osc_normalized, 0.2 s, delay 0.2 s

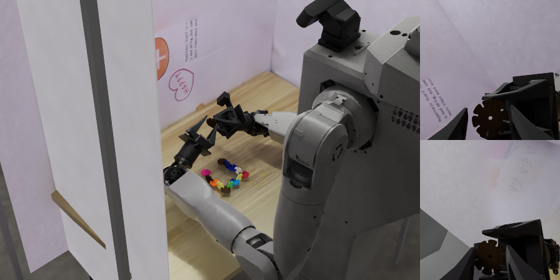R 486 1 215, 23 86 46, 50 30 -81, 31. L 485 16 217, 6 -91 42, -75 -32 -58, 40. Camera -574 1246 1542, 50 -57 -65, -76 -65 0

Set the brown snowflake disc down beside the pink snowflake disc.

[0.000, 0.000, 0.000, 0.000, 0.000, 0.000, 0.35, -0.006, -0.003, -0.006, 0.008, -0.002, -0.005, 0.41]
